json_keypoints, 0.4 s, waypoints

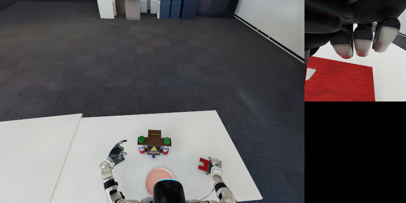R 286 -350 56, -1 2 -100, -93 36 1, 83, tips -25 -42 123, -24 -152 118, -1 -82 78, 13 -84 73, 29 -89 66. L 347 195 199, 18 -88 44, 98 11 -18, 75, tips 11 41 135, 10 138 133, 20 80 82, 32 83 75, 44 86 63. Camera -127 66 1125, 68 -3 -73, -1 -100 3
{"right": {"points": [286.7, -351.9, 175.8, 333.6, -368.7, 55.1, 237.5, -331.5, 56.6], "thumb": [-25.0, -41.6, 123.3], "index": [-24.1, -152.4, 117.7], "middle": [-1.3, -82.2, 77.7], "ring": [13.1, -84.3, 73.3], "little": [28.5, -88.5, 66.4]}, "left": {"points": [325.2, 301.2, 146.3, 393.3, 200.8, 190.2, 300.3, 190.1, 207.1], "thumb": [11.5, 41.2, 135.1], "index": [10.4, 137.8, 133.5], "middle": [19.5, 80.1, 82.4], "ring": [32.2, 82.6, 74.5], "little": [44.3, 85.6, 63.1]}}

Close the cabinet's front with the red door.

{"right": {"points": [286.9, -355.1, 176.6, 335.4, -373.9, 56.2, 237.0, -334.6, 57.0], "thumb": [-24.7, -42.4, 123.6], "index": [-23.8, -151.7, 118.1], "middle": [-1.3, -82.2, 77.8]}, "left": {"points": [325.2, 301.2, 146.2, 394.0, 200.5, 189.5, 299.5, 190.3, 207.7], "thumb": [12.0, 42.6, 135.3], "index": [11.0, 136.4, 133.8]}}
